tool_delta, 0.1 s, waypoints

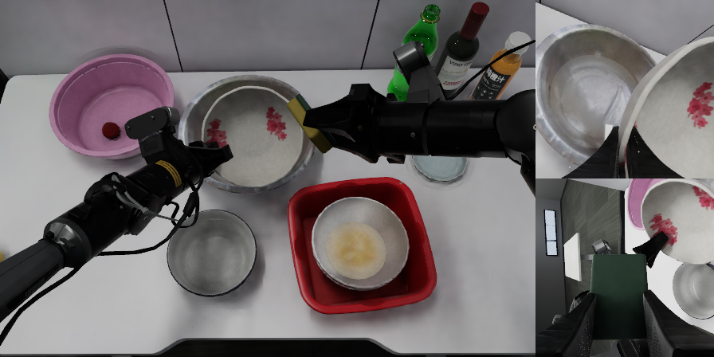R 55 474 309, -84 44 32, 46 89 -1, 34. L -105 654 383, 37 62 70, 87 -50 -1, 4. Camera 846, -2 89 45, 100 2 0

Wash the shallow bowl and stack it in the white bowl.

R516563442500522538466 L508494532527477471496
